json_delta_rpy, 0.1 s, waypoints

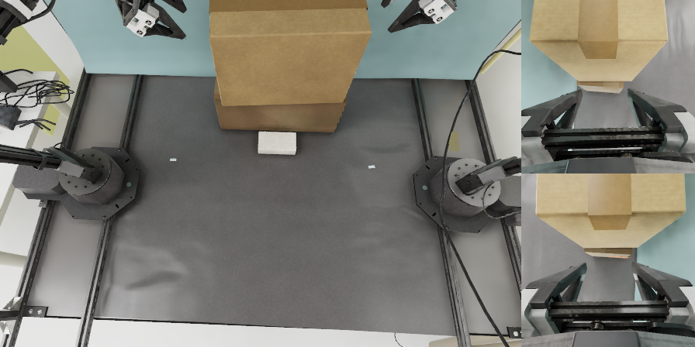R 271 -218 343, -5 59 -81, 100 8 0, 65. L 235 207 346, 8 -66 -74, -100 -10 -2, 64. Camera -275 28 806, 37 1 -93, 4 -100 0

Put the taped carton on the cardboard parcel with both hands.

{"right": {"position": {"x": 1.3, "y": -2.3, "z": 2.2}, "rotation": {"roll": -0.1, "pitch": -0.1, "yaw": -0.2}, "grip": 1.00}, "left": {"position": {"x": -1.0, "y": 0.3, "z": -0.2}, "rotation": {"roll": -0.1, "pitch": -0.1, "yaw": -0.1}, "grip": 1.00}}
